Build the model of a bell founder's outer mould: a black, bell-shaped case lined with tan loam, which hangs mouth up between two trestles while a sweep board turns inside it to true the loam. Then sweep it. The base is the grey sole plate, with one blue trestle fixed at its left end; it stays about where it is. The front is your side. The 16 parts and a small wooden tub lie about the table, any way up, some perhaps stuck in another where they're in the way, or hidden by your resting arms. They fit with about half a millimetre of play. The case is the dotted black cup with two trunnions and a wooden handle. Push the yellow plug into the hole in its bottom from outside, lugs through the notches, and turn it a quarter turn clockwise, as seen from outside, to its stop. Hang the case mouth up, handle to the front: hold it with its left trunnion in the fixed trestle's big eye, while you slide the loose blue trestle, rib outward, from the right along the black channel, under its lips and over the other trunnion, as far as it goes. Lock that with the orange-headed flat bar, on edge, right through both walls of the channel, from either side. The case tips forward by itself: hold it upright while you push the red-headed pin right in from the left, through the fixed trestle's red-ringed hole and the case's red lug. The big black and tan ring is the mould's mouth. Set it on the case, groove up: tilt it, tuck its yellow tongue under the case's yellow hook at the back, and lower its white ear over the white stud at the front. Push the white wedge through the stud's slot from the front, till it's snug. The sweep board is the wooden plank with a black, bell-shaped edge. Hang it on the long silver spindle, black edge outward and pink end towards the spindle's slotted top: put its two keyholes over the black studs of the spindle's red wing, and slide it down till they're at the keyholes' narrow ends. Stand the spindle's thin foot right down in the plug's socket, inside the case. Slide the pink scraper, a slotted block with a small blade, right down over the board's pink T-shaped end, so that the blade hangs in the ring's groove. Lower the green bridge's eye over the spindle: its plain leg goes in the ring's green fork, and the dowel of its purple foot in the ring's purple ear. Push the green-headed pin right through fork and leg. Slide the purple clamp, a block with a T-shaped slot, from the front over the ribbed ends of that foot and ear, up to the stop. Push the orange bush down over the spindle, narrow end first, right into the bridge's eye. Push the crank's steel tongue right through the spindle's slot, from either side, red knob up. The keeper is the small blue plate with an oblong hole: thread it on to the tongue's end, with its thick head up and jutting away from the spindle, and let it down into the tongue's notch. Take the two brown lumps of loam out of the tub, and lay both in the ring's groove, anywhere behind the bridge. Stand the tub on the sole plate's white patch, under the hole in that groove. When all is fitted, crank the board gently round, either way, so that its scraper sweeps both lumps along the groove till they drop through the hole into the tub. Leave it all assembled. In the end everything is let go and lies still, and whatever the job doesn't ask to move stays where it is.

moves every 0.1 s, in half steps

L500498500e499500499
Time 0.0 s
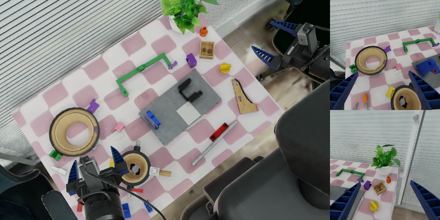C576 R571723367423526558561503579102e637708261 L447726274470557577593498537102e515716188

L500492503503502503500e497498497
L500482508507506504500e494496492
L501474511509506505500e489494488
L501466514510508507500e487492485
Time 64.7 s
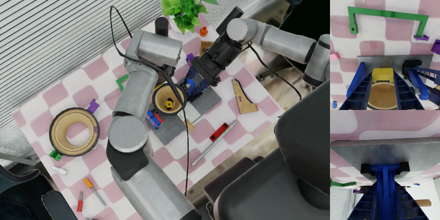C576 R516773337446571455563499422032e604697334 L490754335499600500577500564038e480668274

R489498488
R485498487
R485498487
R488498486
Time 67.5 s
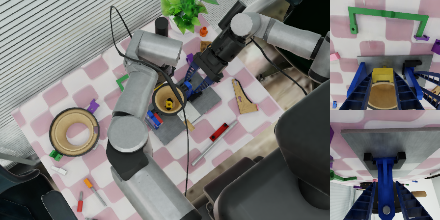C576 R518767338446571455564500423041e608695336 L490754335499600500577500564038e480668274

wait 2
L500500500499500499520
L500500500499500499520
L500500500500500500517
hold
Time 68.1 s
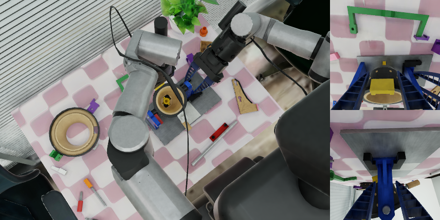C576 R518767338446571455564499423041e608695336 L490754335500600500577500564056e480669274

hold
hold
hold
L499488499
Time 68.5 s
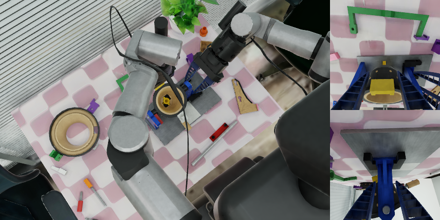C576 R518767338446571455564499423041e608695336 L490754335500600500577500564056e480668274

L500478500
L499458501
L501444501
L500462503
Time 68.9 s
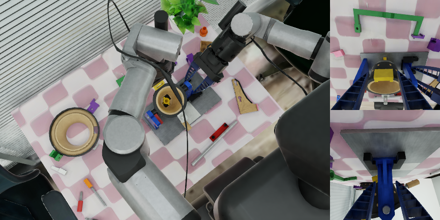C576 R518767338446571455564499423041e608695336 L490746335500600500577500564056e478665273

L501488501
hold
hold
L498486496497500500476
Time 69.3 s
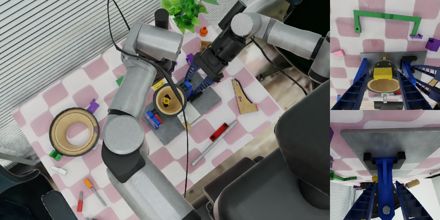C576 R518767338446571455564499423041e608695336 L490745335500600500577500564051e477663273

L495470493497500500476
L475460474497500497486
L456462450
L434478424496500496500
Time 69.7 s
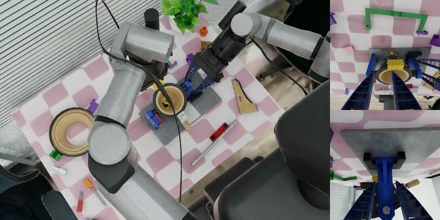C576 R518767338446571455564499423041e608695336 L483738328501600498577501564033e470660267

L426494406494500495500
L418502399494498495500
L423502398494500495500
L421500399496500496500
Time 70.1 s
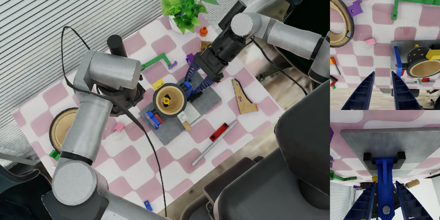C576 R518767338446571455564499423041e608695336 L467737307505600494577500564033e457659249

L421500399496500496500e459504409
L420500401494498495500e467504411
L423502401494498495500
L421500399496498496500
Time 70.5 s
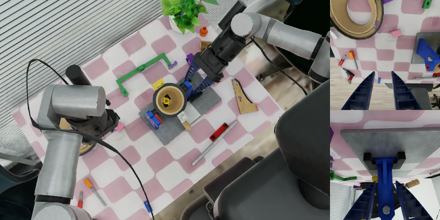C576 R518767338446571455564499423041e608695336 L451737287508599490577500564033e450658231

L421500399496498496500
L420500401494498495500
L419502402494498495500
L429518412494496497500
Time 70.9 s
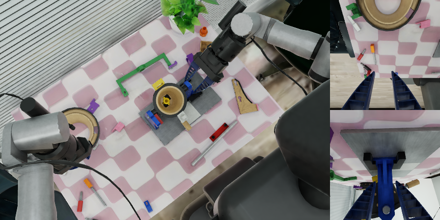C576 R518767338446571455564499423041e608695336 L434738267511598487577500563033e448655219

L441532425494496497500
L467572454494498495500
L483602477494498495500
L501620490494500495500
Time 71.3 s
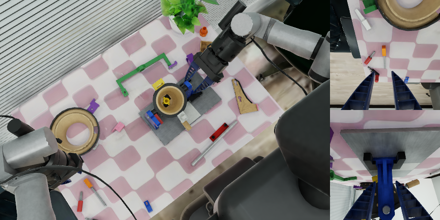C576 R518767338446571455564499423041e608695336 L428753259514598483577500564033e449662219

L501620496494500497500e518586540
L503592497496500496500e517572535
L508562500497498494500
L499526499
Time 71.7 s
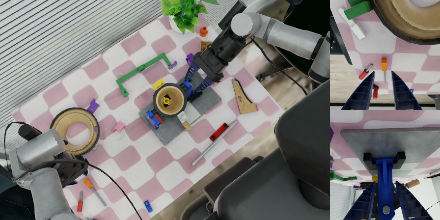C576 R518767338446571455564499423041e608695336 L428770259516597481577500564033e452674226

L501508499
L499500499
hold
L504520496
L508538491500500503500
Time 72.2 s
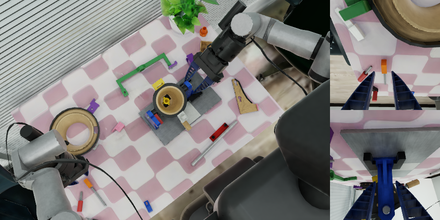C576 R518767338446571455564499423041e608695336 L428772258515597481576501564033e452675226

L511542488
L509536490
L505528494
L505522494
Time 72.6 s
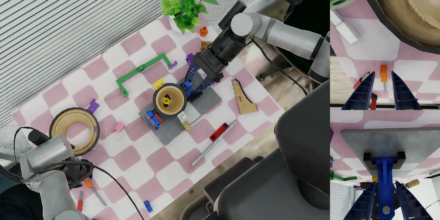C576 R518767338446571455564499423041e608695336 L430779256515597481577501564033e454679226

L504514498
L503510497
L501506499500500500468
L501504499500500500468
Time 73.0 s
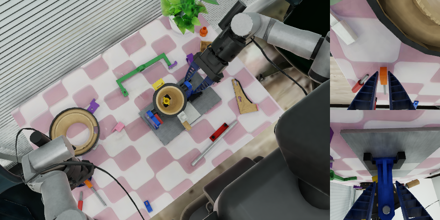C576 R518767338446571455564499423041e608695336 L430780256515597481577501564016e454679226

L500502500500500500482
L501502501500500500488
L501502501500500500488
L500502500500500500488
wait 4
L501494501
L501486501
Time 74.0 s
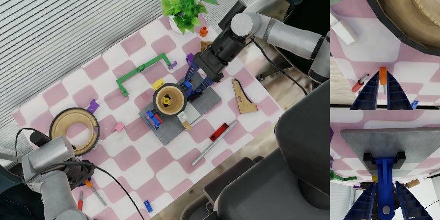C576 R518767338446571455564499423041e608695336 L430780256515597481576501564014e454679226

L511470502500506500490
L519456506501512499490
L545448516501528499490
L568444523500540500490
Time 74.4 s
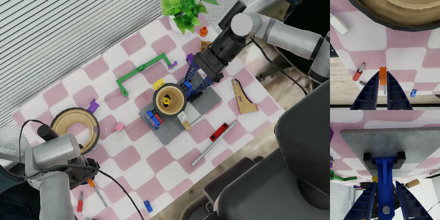C576 R518767338446571455564499423041e608695336 L437771258512597479584501554014e451673221

L589444529500552500490
L591444528500556500490
L596456531500558500490
L595466532500556500490e504510522
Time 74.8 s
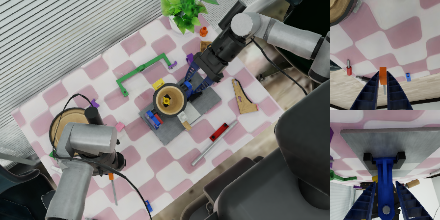C576 R518767338446571455564499423041e608695336 L455761263503597475599502517014e450669222

L602482533499558499490e509524538
L605494536501560499490
L608500533501562499490
L606500531499562499490
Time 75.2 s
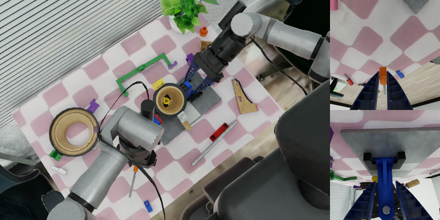C576 R518767338446571455564499423041e608695336 L476760270492597476597501474014e454674233

L605508533499560499490
L602518533500558500490
L599536530500558500490e550522588
L598548529499558499490e558522588
